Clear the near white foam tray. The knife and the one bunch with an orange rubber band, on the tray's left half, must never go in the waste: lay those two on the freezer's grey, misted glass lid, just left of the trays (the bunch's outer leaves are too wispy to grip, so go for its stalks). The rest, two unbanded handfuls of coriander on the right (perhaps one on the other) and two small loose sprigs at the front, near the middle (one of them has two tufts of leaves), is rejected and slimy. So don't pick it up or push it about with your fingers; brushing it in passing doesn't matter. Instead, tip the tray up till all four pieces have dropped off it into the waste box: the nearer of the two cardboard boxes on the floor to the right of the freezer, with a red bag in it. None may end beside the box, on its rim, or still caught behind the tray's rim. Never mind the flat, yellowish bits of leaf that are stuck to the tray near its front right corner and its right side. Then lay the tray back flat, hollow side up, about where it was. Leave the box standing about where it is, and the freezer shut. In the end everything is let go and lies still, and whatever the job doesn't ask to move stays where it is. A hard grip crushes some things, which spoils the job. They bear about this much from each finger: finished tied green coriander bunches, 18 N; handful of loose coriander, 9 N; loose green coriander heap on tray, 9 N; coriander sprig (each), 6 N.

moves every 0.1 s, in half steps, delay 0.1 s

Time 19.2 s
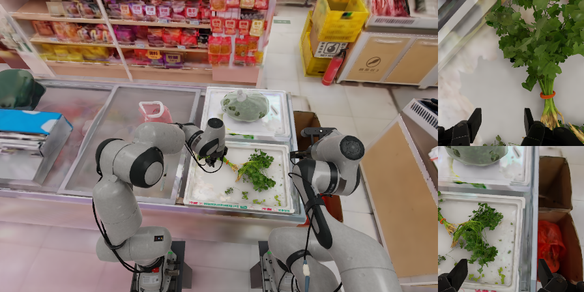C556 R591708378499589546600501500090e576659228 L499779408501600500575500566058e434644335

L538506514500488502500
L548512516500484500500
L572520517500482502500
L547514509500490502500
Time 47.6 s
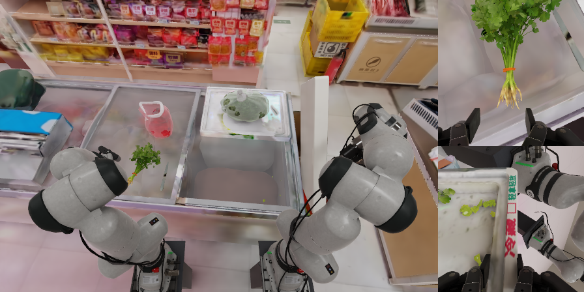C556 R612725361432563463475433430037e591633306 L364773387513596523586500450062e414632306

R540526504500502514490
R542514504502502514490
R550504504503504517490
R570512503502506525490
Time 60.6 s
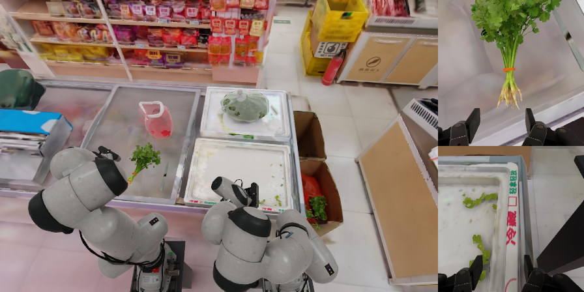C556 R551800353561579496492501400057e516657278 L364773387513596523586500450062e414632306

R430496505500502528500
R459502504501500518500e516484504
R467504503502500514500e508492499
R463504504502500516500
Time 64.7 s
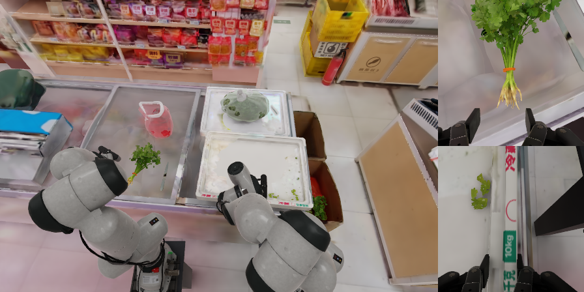C556 R548784356534594497489500401037e539641271 L364773387513596523586500450062e414632306

R567490496
R570490495
R570490495
R570492493
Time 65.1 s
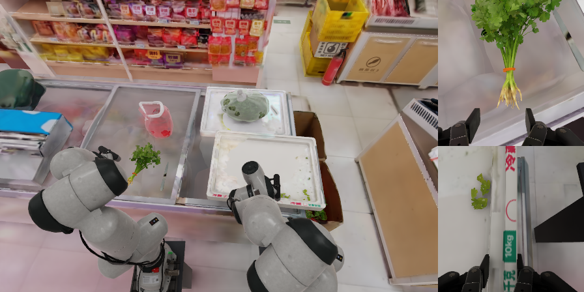C556 R562782355534594496489500401037e540642267 L364773387513596523586500450062e414632306

R572496493
R572496495e426556470
R571494497e369612455
R572496495e354646461
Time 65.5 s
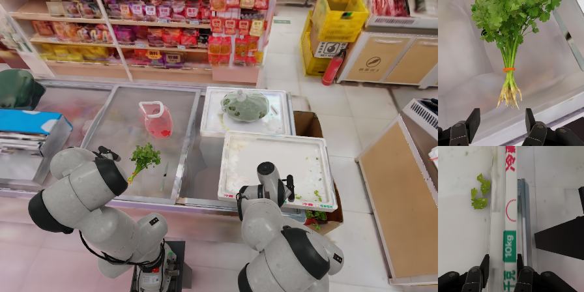C556 R577781353533594496489500401037e533648263 L364773387513596523586500450062e414632306

R537500496e422588484
R531502499e449562504
R533500499e455560513
R551498496e442582519
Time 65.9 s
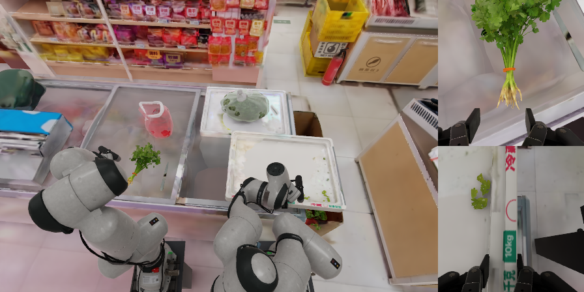C556 R587780353534594497489500401037e513670258 L364773387513596523586500450062e414632306

R539500498e454570521
R522502499e475538518
R514500500e491504517
R514498500e493502517
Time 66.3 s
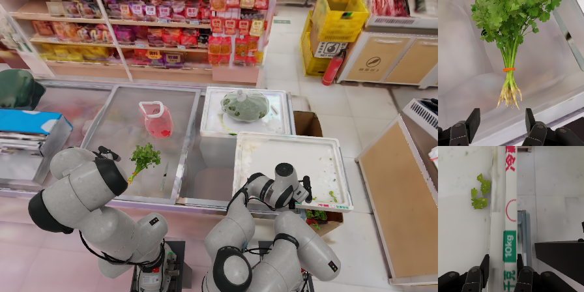C556 R594780352534594496489500401037e504685261 L364773387513596523586500450062e414632306

R514500500e493500517
R514500500e491508517
R516500498e491510517
R514500498e491508517
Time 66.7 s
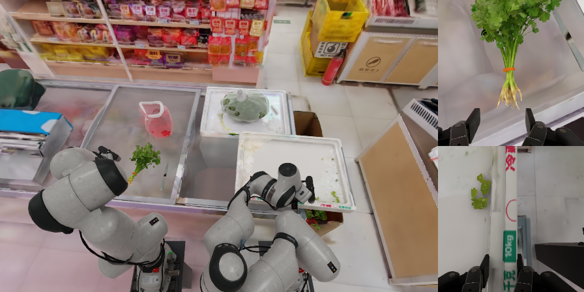C556 R597780352534594496489500401037e502689264 L364773387513596523586500450062e414632306

R512500500e493502517
R508500501e498492512
Re503484507
hold
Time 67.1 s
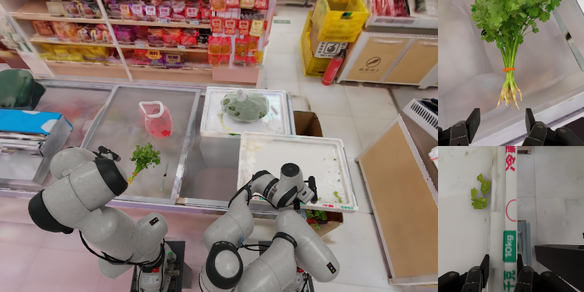C556 R600780351534594496489500401037e500692266 L364773387513596523586500450062e414632306

hold
Re502490502
Re502488502
Re502488502
Re502488502
Re502488502
R521498497
R543496497
R569498497e481488594
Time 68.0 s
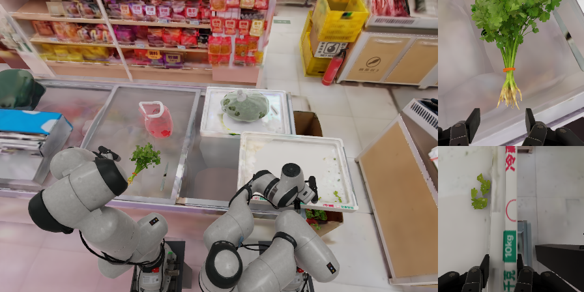C556 R602780351534594497490500401037e499692269 L364773387513596523586500450062e414632306

R573500499e485466621
R573500501498500502490
R544500501
R543500499
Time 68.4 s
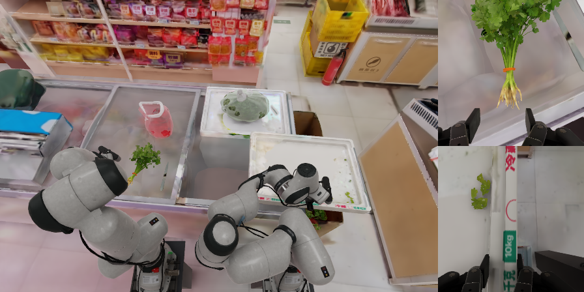C556 R616779350533594496489499401037e497690288 L364773387513596523586500450062e414632306

R551498496
R575496489
R557500495498502502490
R551500500
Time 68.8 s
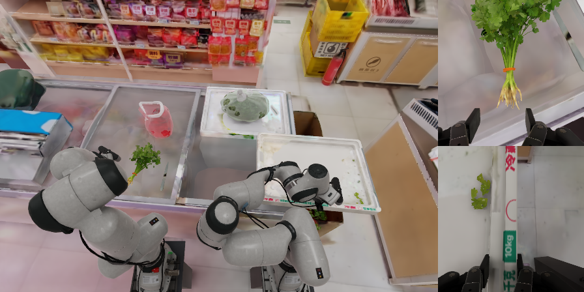C556 R627778349534594495489499401037e498690304 L364773387513596523586500450062e414632306

R553496496498498502490
R569494486496500499490
R554496494
R553496498
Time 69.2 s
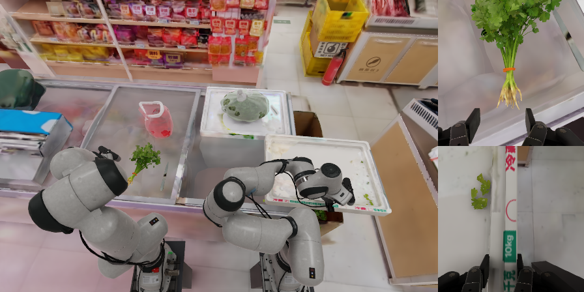C556 R639777347534594493489497401037e504689322 L364773387513596523586500450062e414632306

R552494492498498502490
R569492484
R554496492
R552496492498500502490
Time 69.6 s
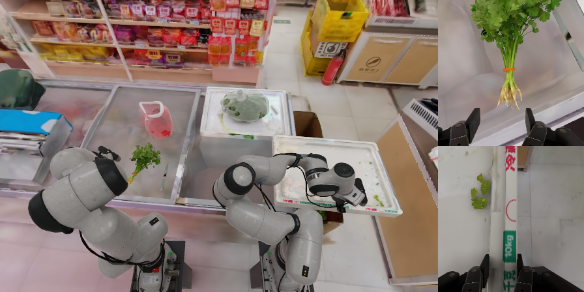C556 R651776345533594492489495401037e513688336 L364773387513596523586500450062e414632306

R550492490496500499490
R566488482494502499490
R553492486
R551490486496500501490
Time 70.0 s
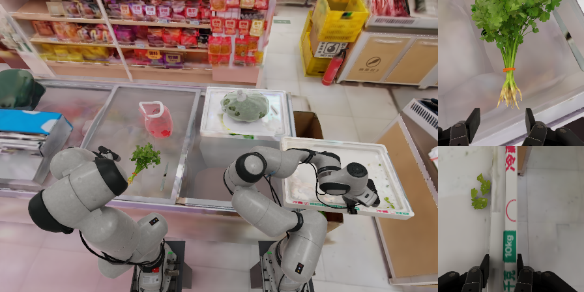C556 R662774342533594489489493401037e523687348 L364773387513596523586500450062e414632306

R547486481494498501490
R563482473494500501490
R552488480
R547490481496502501490
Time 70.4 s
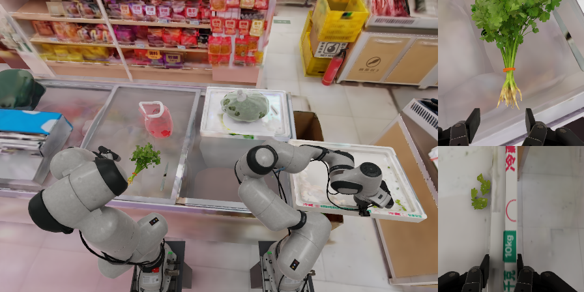C556 R673771337533593486489489401037e534687356 L364773387513596523586500450062e414632306

R546484479494500501490
R559480471492500501490
R548486475
R544486476495500503490
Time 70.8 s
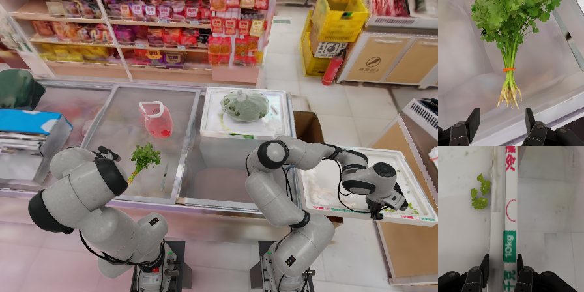C556 R683768332532593482489485402037e545687361 L364773387513596523586500450062e414632306

R542482476492500501490
R556476464490502500490
R545486471494502501490
R539484470493500503490
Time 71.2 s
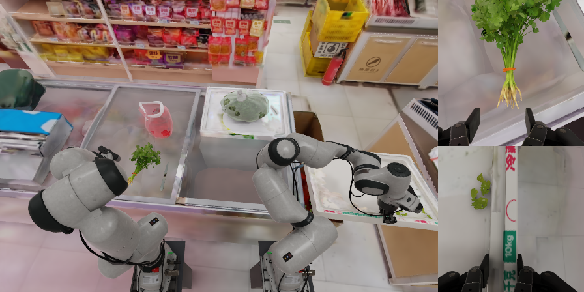C556 R693764326532592477488480403037e555687365 L364773387513596523586500450062e414632306

R535478467491500503490
R547472455488502500490
R538482465494500501490
R520484461491500503490e531488499
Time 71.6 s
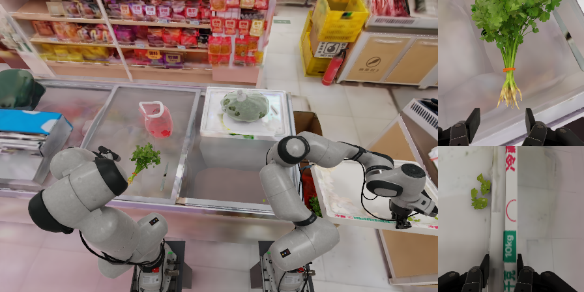C556 R701760318531591471488474404037e565687367 L364773387513596523586500450062e414632306

R506478450488500502490e517484497
R510472435486500502490
R509484455494500501490
R503490454494500501490
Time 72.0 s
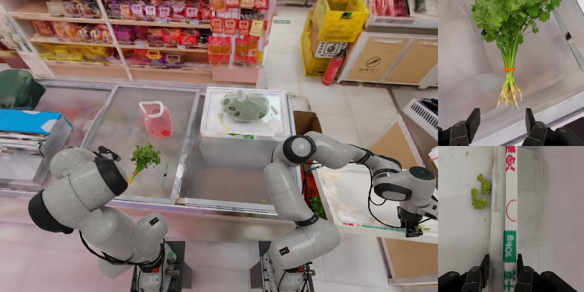C556 R703755308529589464489466407037e570686367 L364773387513596523586500450062e414632306

R496490447490500500490
R491488426488502502490
R496494449492500501490e515486496
R497496451492500501490e515480494
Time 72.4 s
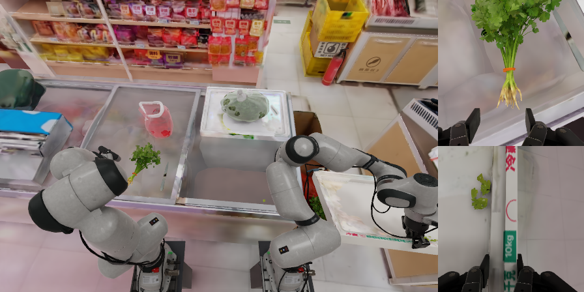C556 R702753296528586458489459409037e573686368 L364773387513596523586500450062e414632306

R492498444492498501490
R489500425490500502490
R498502449492500501490
R499506455492500501490
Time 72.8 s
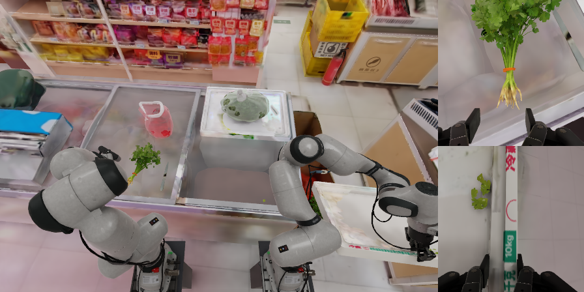C556 R701753284527584452490453412037e576681365 L364773387513596523586500450062e414632306

R492506444490500500490
R489510429492498501490e546238307
R495508443e544306323
R497520441488496500490e548340295
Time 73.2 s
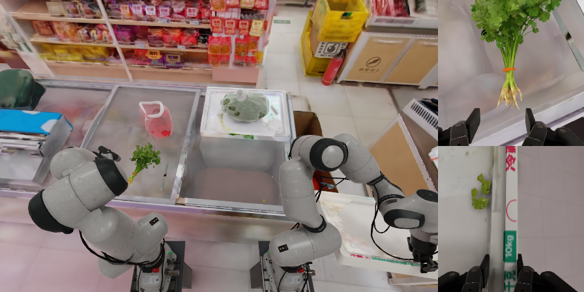C556 R699752273526581447489448415037e581658350 L364773387513596523586500450062e414632306

R493534438486494500490e553356259
R492538420486496500490e560372230
R495536424488494498490e554398255
R495548414484494498490e563420226
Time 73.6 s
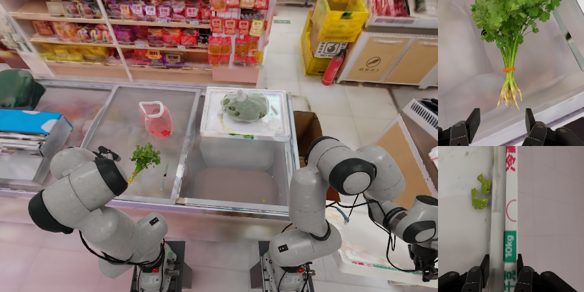C556 R698754267523578442490443418037e586641329 L364773387513596523586500450062e414632306

R499558405478494497490e568446215
R499568399475494494490e575474214
R507558414479494493490e565494273
R515570429481494491490e570520294
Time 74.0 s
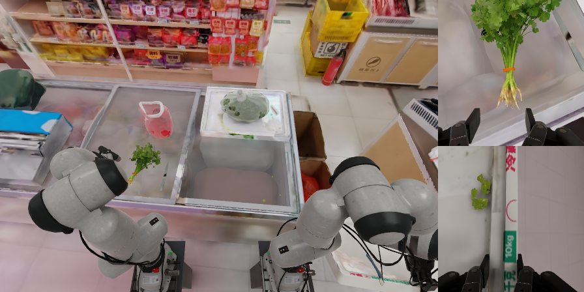C556 R695760256521574436492436423037e594633299 L364773387513596523586500450062e414632306

R516576450485496492490e572536335
R508580473490498496490
R505566493
R506564503
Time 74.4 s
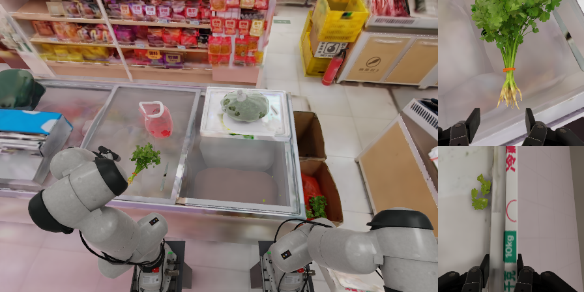C556 R696775246524567430492429430037e607640269 L364773387513596523586500450062e414632306

R503574507e556540468
R507574505e558542477
R509568507
R505564509
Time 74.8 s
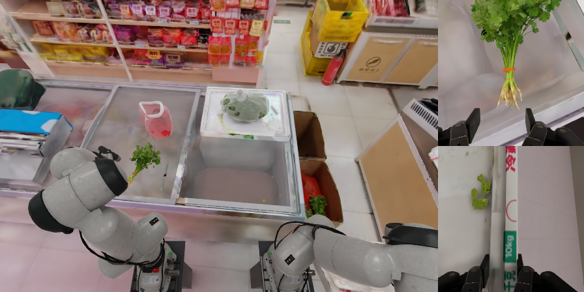C556 R696788246525566430492429430037e617647262 L364773387513596523586500450062e414632306

R504570503
R505570507
R504558513
R504560515e543544497
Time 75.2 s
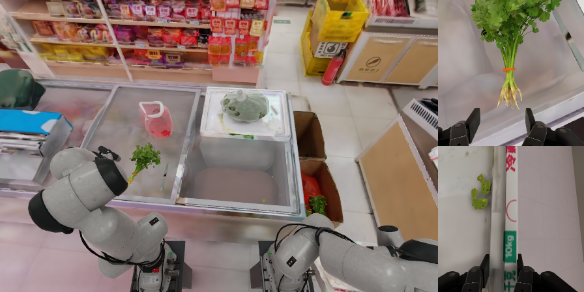C556 R696802247525567430492429430037e625657256 L364773387513596523586500450062e414632306

R506554513e540538504
R505554517
R505544519
R503532517
